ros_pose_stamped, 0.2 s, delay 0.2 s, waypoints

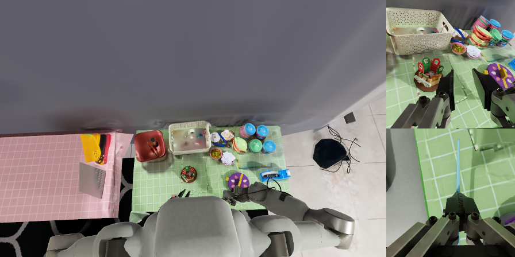R 168 -165 58, 1 45 -89, 98 -19 -9, 3. L 200 39 223, 72 -48 -50, -35 -88 33, 24. Camera 69 -4 1486, 36 0 -93, -4 -100 -1
right_pose: {position: {x: 0.1678, y: -0.1646, z: 0.0585}, orientation: {x: -0.756, y: -0.612, z: -0.149, w: 0.179}}
right_gripper: {position: 0.0032}
left_pose: {position: {x: 0.2002, y: 0.0393, z: 0.2226}, orientation: {x: 0.861, y: -0.082, z: 0.443, w: 0.235}}
left_gripper: {position: 0.0241}

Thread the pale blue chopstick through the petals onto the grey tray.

right_pose: {position: {x: 0.1908, y: -0.1436, z: 0.0813}, orientation: {x: -0.810, y: -0.498, z: -0.182, w: 0.253}}
right_gripper: {position: 0.0000}
left_pose: {position: {x: 0.2005, y: 0.0392, z: 0.2229}, orientation: {x: 0.861, y: -0.082, z: 0.443, w: 0.235}}
left_gripper: {position: 0.0244}
